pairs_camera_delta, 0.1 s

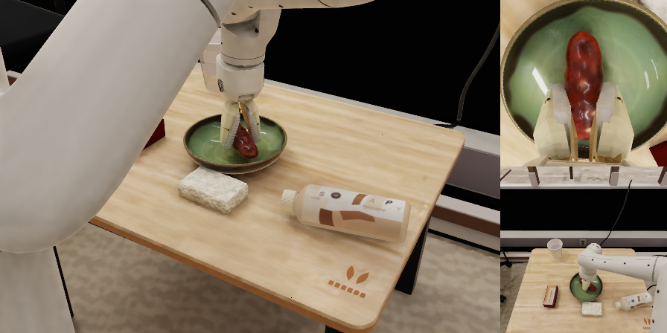R -20 -55 1081, 1 83 55, -94 20 -28, 44. Camera 595, 0 -83 -55

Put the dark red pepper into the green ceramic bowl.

position x=-6 y=+5 z=+5 rotation rx=+0.0 ry=-0.4 rz=-0.1 grip=-44
